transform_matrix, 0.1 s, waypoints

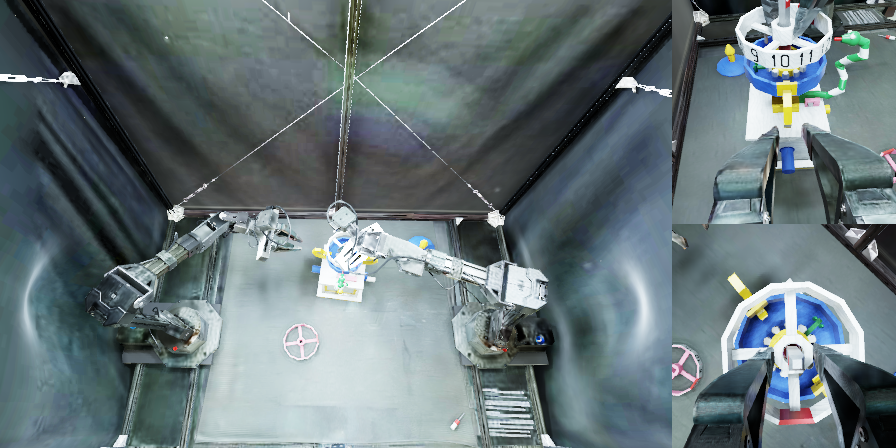R 189 -16 269, 35 34 -87, 70 -71 0, 29. L 210 122 249, -12 -92 -38, -99 13 2, 17. Camera -230 48 1236, 46 -3 -89, 0 -100 3
right matrix: 0.619 0.702 0.353 0.189 0.612 -0.713 0.344 -0.016 0.492 0.003 -0.870 0.269; gripper: 0.029
left matrix: -0.028 -0.992 -0.125 0.210 -0.381 0.126 -0.916 0.122 0.924 0.022 -0.381 0.249; gripper: 0.017

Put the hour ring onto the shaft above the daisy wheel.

right matrix: 0.623 0.695 0.359 0.189 0.601 -0.719 0.348 -0.015 0.500 -0.001 -0.866 0.265; gripper: 0.016
left matrix: -0.033 -0.992 -0.123 0.210 -0.381 0.126 -0.916 0.121 0.924 0.017 -0.382 0.249; gripper: 0.016
